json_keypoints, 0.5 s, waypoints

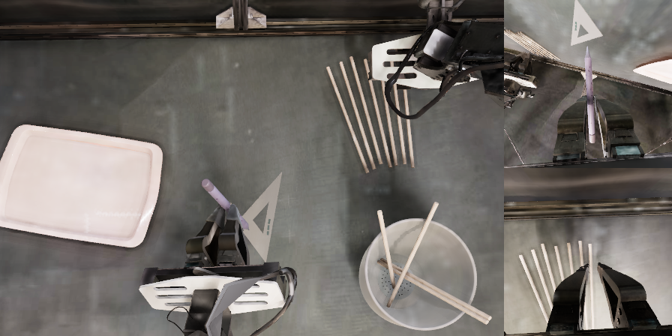R 337 -240 25, 36 -1 -93, 0 -100 1, 10. L 119 16 107, 86 -13 -50, -3 95 -30, 8. Camera -7 -13 703, 29 0 -96, -1 -100 0
{"right": {"points": [294.0, -238.8, 137.1, 336.8, -225.2, 24.8, 336.7, -255.1, 25.2]}, "left": {"points": [15.7, 31.5, 166.3, 118.2, 29.1, 102.3, 118.9, 2.1, 110.8]}}

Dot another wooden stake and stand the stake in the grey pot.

{"right": {"points": [302.2, -238.3, 131.3, 345.2, -224.2, 19.2, 345.1, -253.8, 19.3]}, "left": {"points": [15.8, 31.6, 166.2, 118.4, 25.2, 103.5, 118.9, 6.1, 109.5]}}
